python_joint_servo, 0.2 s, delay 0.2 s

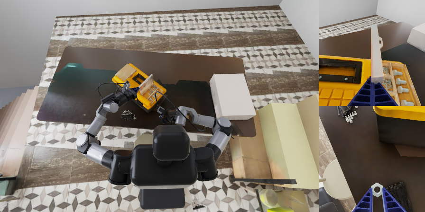R joints -59 -51 58 -119 -57 60 -70, 374 -7 152, 30 51 -81, 86 -52 -1, 16. L joints -36 64 -25 -97 103 25 119, 558 158 313, 69 -67 -25, -66 -74 14, 2. Camera -43 35 1336, 40 -2 -92, -3 -100 1
right.servo_j([-1.034, -0.898, 1.018, -2.070, -0.988, 1.051, -1.225])
right.gripper.move(0.016)
left.servo_j([-0.629, 1.123, -0.434, -1.687, 1.803, 0.436, 2.072])
left.gripper.move(0.002)

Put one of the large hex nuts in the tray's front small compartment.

right.servo_j([-1.233, -0.789, 0.860, -1.925, -1.102, 1.206, -1.182])
right.gripper.move(0.000)
left.gripper.move(0.000)
